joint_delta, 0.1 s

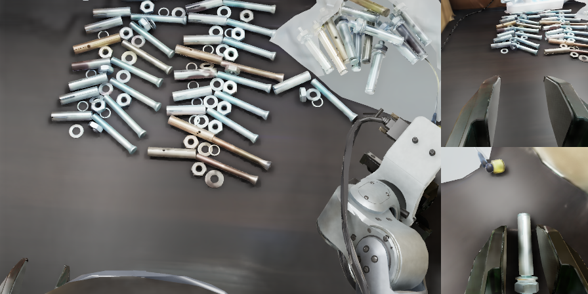R joints -30 -6 -1 1 45 45 -66, 308 -220 13, 47 -54 -70, -63 -76 16, 23. L joints 52 11 -5 -45 -5 -7 -6, 157 155 104, 95 -9 -29, -10 -99 -2, 35. Camera 85 -19 759, 31 3 -95, 9 -100 0

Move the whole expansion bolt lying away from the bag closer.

R501500500504500502498501 L500500500500500500500499
